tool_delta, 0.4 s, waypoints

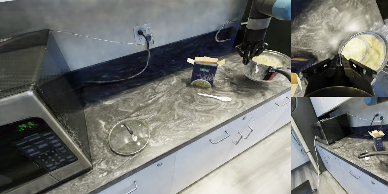R 471 370 634, 11 99 -4, 96 -12 -25, 7. Camera 492, -5 67 74, 100 8 0

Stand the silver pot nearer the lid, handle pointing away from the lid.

R403460477502507444493
